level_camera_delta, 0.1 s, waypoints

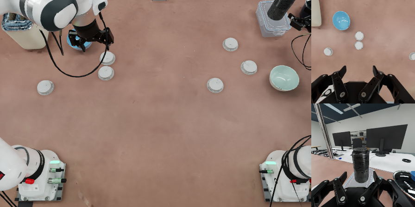R 669 853 804, -38 23 90, 92 -1 39, 89. L -237 729 508, 0 100 0, 100 0 6, 88. Camera 1034, -1 93 36, 100 1 0

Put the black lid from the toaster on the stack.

R498507491495500500500 L500500500500501500501
